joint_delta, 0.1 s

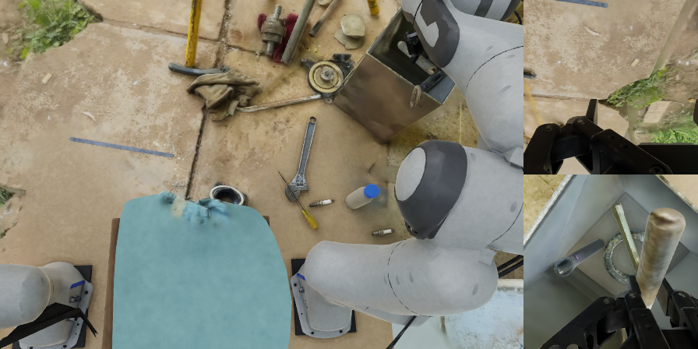R joints -23 5 4 -109 -9 113 -19, 536 -574 301, -5 -11 -99, -4 99 -11, 22. L joints 1 -63 7 -161 4 126 5, 348 411 388, 48 0 -88, 2 100 1, 88. Camera 27 -78 1029, 27 -11 -96, -3 -99 11

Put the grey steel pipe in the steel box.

R500554496532477482498478 L500500500500500500500501
